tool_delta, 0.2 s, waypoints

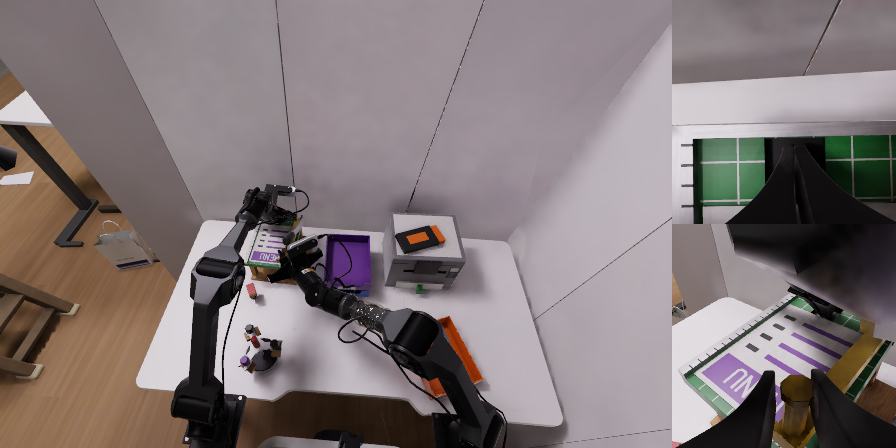R -136 794 516, -52 34 79, 84 1 55, 19. L -190 853 685, 5 91 42, 99 0 -11, 0. Camera 972, 1 79 62, 100 -2 0

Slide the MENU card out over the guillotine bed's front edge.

R497500500500499500495 L495500497500500500500
